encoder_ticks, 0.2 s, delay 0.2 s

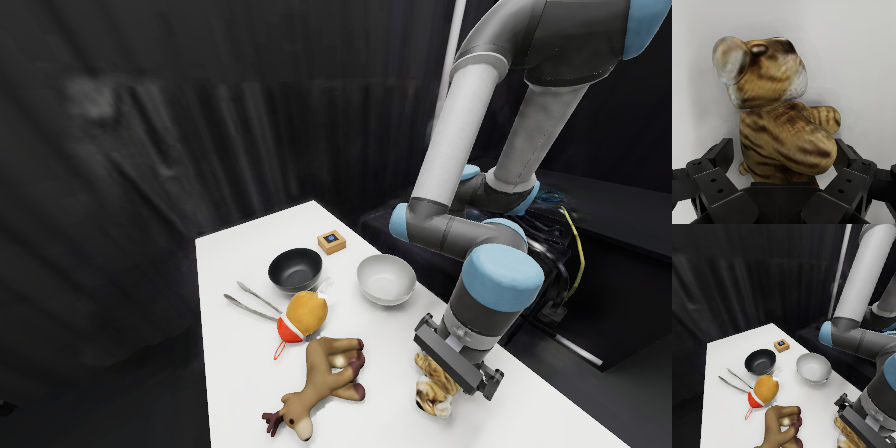R joints -159 -64 118 -144 -90 17, 437 310 38, 0 0 -100, 8 -100 0, 85. Camera 698 354 524, -40 -72 -56, -85 52 -6
238,1323,3386,412,1023,2236,85

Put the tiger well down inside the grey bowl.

237,1331,3388,403,1023,2236,85
